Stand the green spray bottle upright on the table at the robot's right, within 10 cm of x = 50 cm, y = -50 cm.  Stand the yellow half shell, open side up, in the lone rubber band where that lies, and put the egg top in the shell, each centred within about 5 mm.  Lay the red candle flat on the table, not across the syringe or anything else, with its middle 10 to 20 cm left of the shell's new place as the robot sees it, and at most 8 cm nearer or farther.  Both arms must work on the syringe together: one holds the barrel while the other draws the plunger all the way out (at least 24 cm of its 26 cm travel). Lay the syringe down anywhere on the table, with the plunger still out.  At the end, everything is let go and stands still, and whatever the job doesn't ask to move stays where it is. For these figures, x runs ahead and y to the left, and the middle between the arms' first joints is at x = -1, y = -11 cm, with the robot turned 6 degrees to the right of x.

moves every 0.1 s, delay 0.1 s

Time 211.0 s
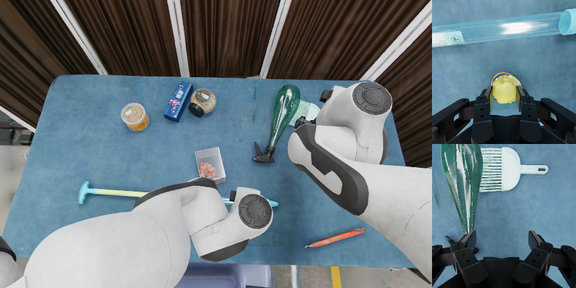C569 R579678327508598520593500464076e560558216 L520707257498600493599501484033e451560227

R482515521 L501499500499500500519
R468527537 L501499500499500500519
R458536550 L501499500499500500513
R459539553 L501488501
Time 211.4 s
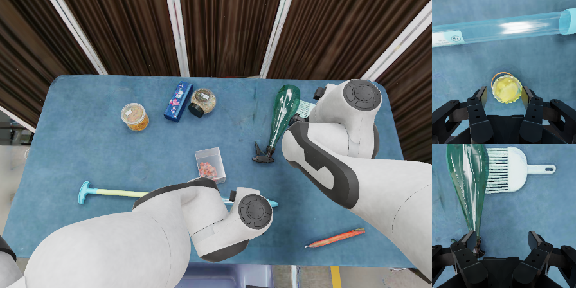C569 R574681331507598520593501463076e560560220 L520707257498600493599501484051e451560226

R464538552 L501477501
R480526538 L501463502
R494514525 L498452503
R504503513500500497500 L496450504
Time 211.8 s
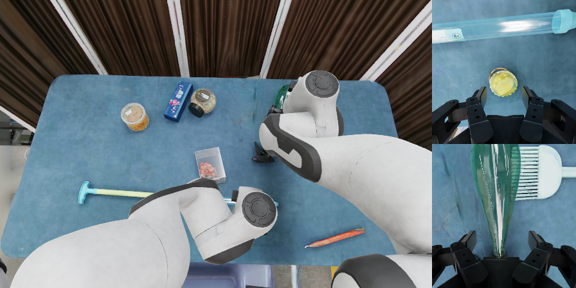C569 R561692344505598519593502463076e558568233 L522700256498600491599501485052e449557220

R507497506501500497500 L494453505502502500500
R507495503500500497500 L494468504
R504497501 L495483503
R502498499 L496495502
